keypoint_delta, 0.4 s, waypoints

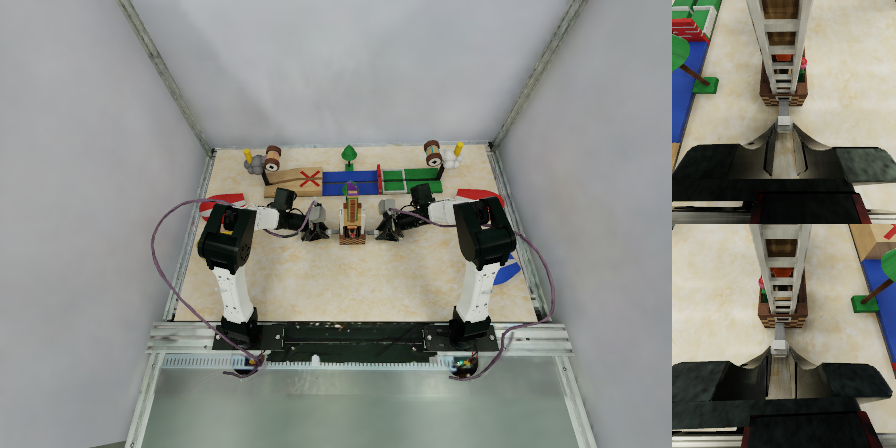R 108 949 492, -91 42 -1, 0 3 100, 25. L -68 946 496, 91 41 0, 0 0 -100, 24. Camera 972, -3 87 49, 100 4 0

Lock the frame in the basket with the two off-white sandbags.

R499498503500500526500498477 L502499500500500524500500476
